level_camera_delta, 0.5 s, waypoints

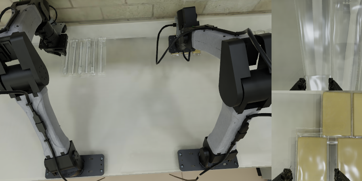R 166 655 481, -2 87 49, 100 0 5, 39. L -330 651 450, 0 100 5, 100 0 0, 22. Camera 702, -2 92 39, 100 2 0

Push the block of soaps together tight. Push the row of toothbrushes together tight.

R487487502510505501461 L495489491498546501562
